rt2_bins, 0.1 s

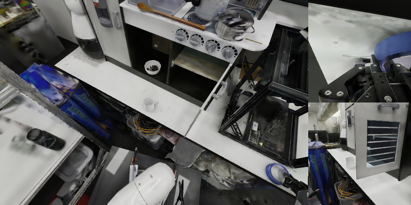R 255 -688 31, 72 -4 -69, 5 100 0, 16. Camera 30 -37 857, 50 14 -86, 26 -97 0

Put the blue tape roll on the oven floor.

0 124 131 139 128 128 128 254
